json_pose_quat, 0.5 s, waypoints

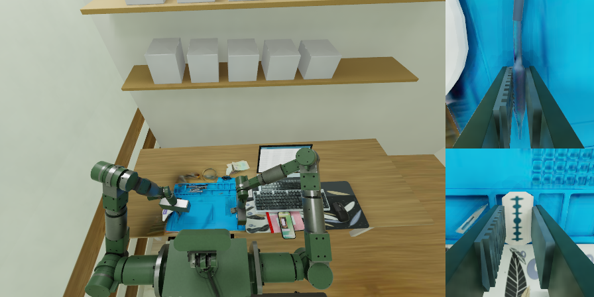R 283 -144 25, 0 1 -100, 100 -1 0, 20. L 312 210 25, 1 0 -100, -16 -99 0, 10. Camera -78 -70 1114, 62 1 -78, -1 -100 -3
{"right": {"position": [0.283, -0.144, 0.025], "rotation": [0.003, -0.709, -0.705, -0.002], "gripper": 0.020}, "left": {"position": [0.312, 0.210, 0.025], "rotation": [0.000, -0.997, 0.078, -0.003], "gripper": 0.010}}

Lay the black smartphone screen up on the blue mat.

{"right": {"position": [0.282, -0.144, 0.018], "rotation": [0.003, -0.707, -0.707, -0.002], "gripper": 0.035}, "left": {"position": [0.312, 0.211, 0.018], "rotation": [0.001, -0.997, 0.075, -0.005], "gripper": 0.026}}
